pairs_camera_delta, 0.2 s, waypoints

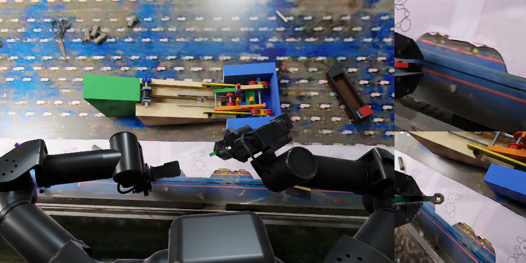R 69 59 896, -40 22 89, 44 90 -2, 9. L -183 192 1088, -3 27 96, 23 94 -25, 21. Camera 1102, -7 -24 -97

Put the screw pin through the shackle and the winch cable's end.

R: grip=-9 | L: position x=-1 y=-2 z=+0 rotation rx=+0.5 ry=-0.1 rz=+0.0 grip=-21
